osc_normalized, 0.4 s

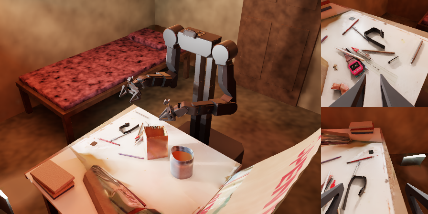R 448 -232 179, 93 -1 -37, -2 -100 -3, 100. L 383 16 104, 58 -66 -48, -77 -64 -4, 23. Camera 1543 1059 1255, -61 -55 -56, -67 74 0

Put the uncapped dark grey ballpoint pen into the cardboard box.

[0.000, 0.000, 0.000, 0.000, 0.000, 0.000, -0.99, -0.075, -0.283, -0.099, 0.045, 0.030, -0.290, 0.52]
